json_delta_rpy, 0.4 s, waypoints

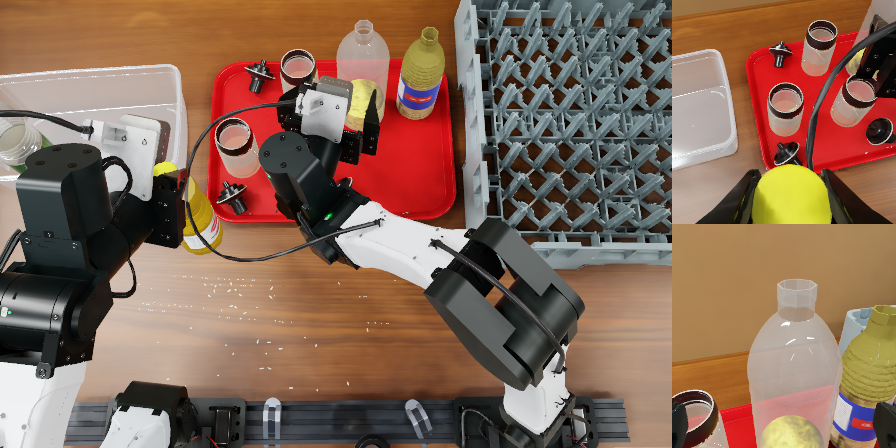R 436 8 199, 95 -28 -12, -28 -96 1, 90. L 273 207 292, 75 -17 -64, -21 -98 2, 31. Camera 18 5 889, 31 1 -95, -1 -100 -2

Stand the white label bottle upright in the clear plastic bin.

{"right": {"position": {"x": 9.0, "y": -8.1, "z": -4.7}, "rotation": {"roll": -0.9, "pitch": -0.1, "yaw": -5.1}}, "left": {"position": {"x": 75.9, "y": 91.5, "z": 80.0}, "rotation": {"roll": -0.2, "pitch": -4.0, "yaw": 18.4}, "grip": 0.00}}
